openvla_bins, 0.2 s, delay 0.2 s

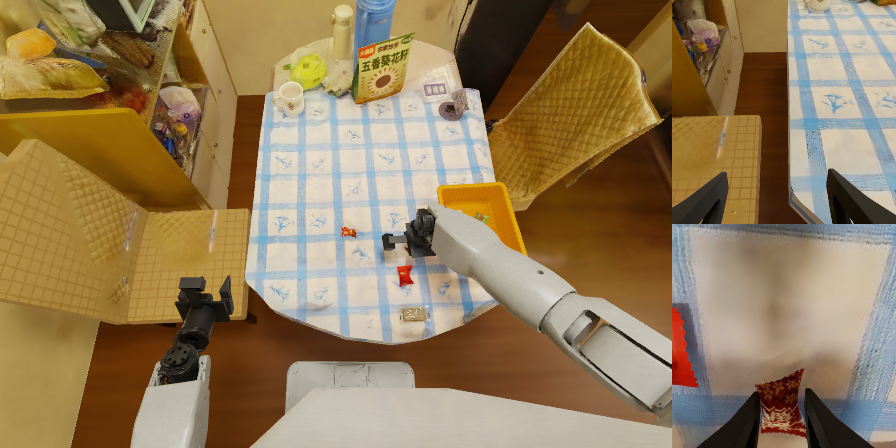R 232 76 993, 0 40 92, -10 -91 40, 27. L -285 135 782, 0 -63 78, 100 0 0, 61. Base. Head 0 66. Camera 959, 0 -40 -92

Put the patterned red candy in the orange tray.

132 116 102 129 127 127 62 128 128 128 128 128 128 173 128 128 128 128 128
